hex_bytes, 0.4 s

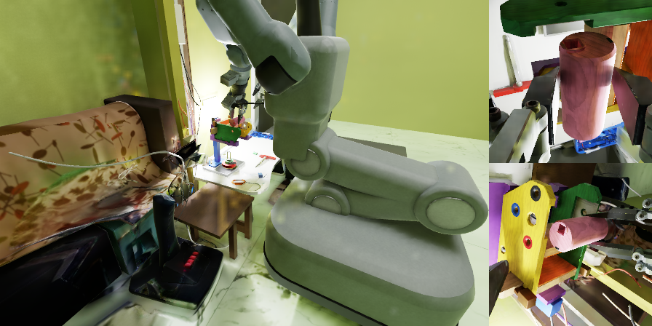R 39 246 1069, -51 60 -61, -6 -74 -67, 101. L -41 304 989, -10 92 37, -81 -29 51, 34. Camera 567, 0 46 89, 100 1 0

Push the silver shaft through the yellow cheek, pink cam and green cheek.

8008008008008008000018317D68A58007FF7FEFFF
